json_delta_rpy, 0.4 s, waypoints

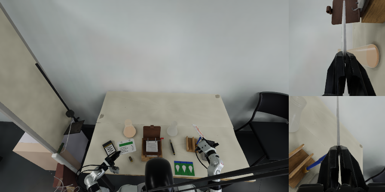R 302 -318 213, 96 8 -26, 24 -70 67, 3. L 245 224 149, 72 -69 -1, -1 0 -100, 3. Camera -116 59 1077, 68 0 -73, -1 -100 -1

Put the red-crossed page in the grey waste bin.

{"right": {"position": {"x": -36.6, "y": -73.6, "z": -31.1}, "rotation": {"roll": 27.8, "pitch": 16.8, "yaw": -10.8}, "grip": 0.00}, "left": {"position": {"x": 0.0, "y": 0.1, "z": 0.2}, "rotation": {"roll": 0.0, "pitch": -0.1, "yaw": 0.0}, "grip": 0.00}}
